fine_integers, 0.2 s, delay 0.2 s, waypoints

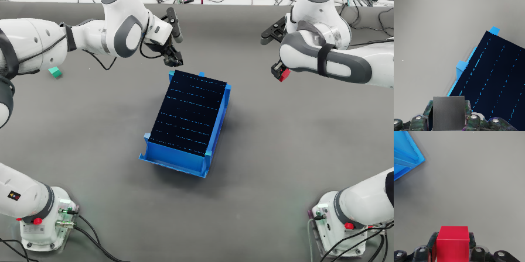R 440 -301 249, 1 1 -100, 69 -72 0, 35. L 490 72 252, 9 -42 -90, -97 -26 2, 35. Camera -188 -18 1174, 40 1 -92, 2 -100 0
44001,-30097,24938,-29110,-11683,-117,3500,49000,7235,25190,22349,-17071,4832,3542

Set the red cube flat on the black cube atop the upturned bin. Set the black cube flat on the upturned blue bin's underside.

43252,-27832,28313,-29369,-11329,17,5,45549,6485,25067,23829,-15984,5030,45
